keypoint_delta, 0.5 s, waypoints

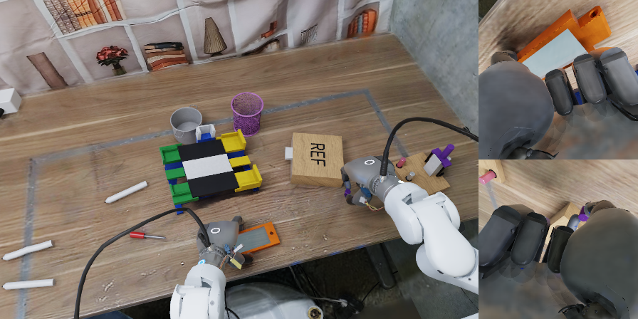R 263 794 431, 2 100 4, -8 4 -100, 10, tips -30 -160 223, -28 -177 225, -10 -145 131, 11 -149 125, 27 -153 115. L 8 865 330, 32 94 11, -32 0 95, 56, tips -35 133 238, -35 201 238, -4 146 139, 19 148 135, 33 153 123. Camera 875, 0 83 55, 100 0 0

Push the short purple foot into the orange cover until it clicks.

R446501481493501492501500512t500500500i500500500l500500500 L500500500514500459486500540t500500500i500500500
